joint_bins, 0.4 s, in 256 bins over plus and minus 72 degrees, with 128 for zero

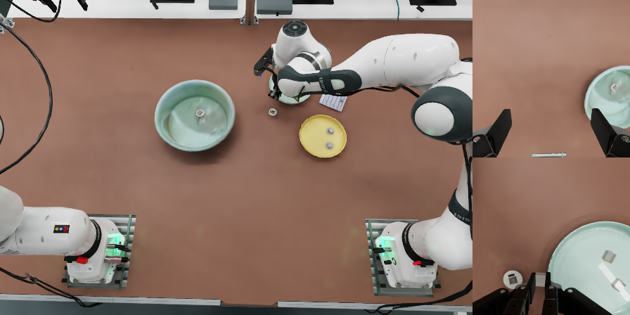R joints 20 42 20 -93 -18 133 -8, 555 -115 55, 0 1 -100, 81 -58 -1, 17. L joints 2 8 0 -88 -3 97 0, 612 523 417, 3 -5 -100, 1 -100 5, 89. Camera -55 37 1038, 33 1 -94, 1 -100 -1

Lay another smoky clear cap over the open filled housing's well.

131 127 127 122 128 132 131 12 128 128 128 128 128 128 128 255
